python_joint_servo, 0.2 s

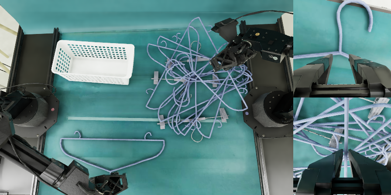R joints -39 -14 45 -4 60 30, 162 -290 105, 3 -4 -100, 37 -93 5, 3. L joints -39 20 11 1 61 38, -255 150 62, 3 3 -100, -21 98 2, 23. Camera -144 5 799, 26 1 -97, 0 -100 -1
right.servo_j([-0.685, -0.247, 0.778, -0.063, 1.046, 0.526])
right.gripper.move(0.003)
left.servo_j([-0.678, 0.351, 0.192, 0.009, 1.066, 0.670])
left.gripper.move(0.023)

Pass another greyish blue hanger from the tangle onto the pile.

right.servo_j([-0.635, -0.274, 0.671, -0.043, 1.166, 0.446])
right.gripper.move(0.000)
left.servo_j([-0.661, 0.279, 0.119, 0.002, 1.187, 0.745])
left.gripper.move(0.024)
